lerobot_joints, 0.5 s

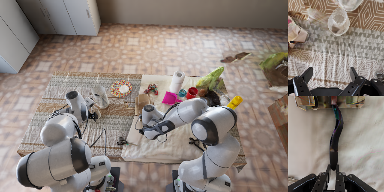R joints -16 22 51 -144 -22 147 47, 311 -14 24, -17 -1 -99, 11 -99 -1, 15. L joints 20 -18 -2 -158 0 140 11, 358 423 147, 0 0 -100, 13 -99 0, 88. Camera -101 3 1229, 54 2 -84, 5 -100 1
{"right_j1.pos": -15.9, "right_j2.pos": 21.8, "right_j3.pos": 51.2, "right_j4.pos": -144.1, "right_j5.pos": -21.9, "right_j6.pos": 147.3, "right_j7.pos": 47.3, "right_grip.pos": 17, "left_j1.pos": 20.0, "left_j2.pos": -17.9, "left_j3.pos": -1.5, "left_j4.pos": -158.1, "left_j5.pos": -0.2, "left_j6.pos": 140.0, "left_j7.pos": 10.8, "left_grip.pos": 100}

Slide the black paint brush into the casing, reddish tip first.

{"right_j1.pos": -13.7, "right_j2.pos": 26.3, "right_j3.pos": 47.3, "right_j4.pos": -136.0, "right_j5.pos": -24.5, "right_j6.pos": 142.9, "right_j7.pos": 46.3, "right_grip.pos": 0, "left_j1.pos": 20.0, "left_j2.pos": -17.9, "left_j3.pos": -1.5, "left_j4.pos": -158.1, "left_j5.pos": -0.2, "left_j6.pos": 140.0, "left_j7.pos": 10.9, "left_grip.pos": 100}
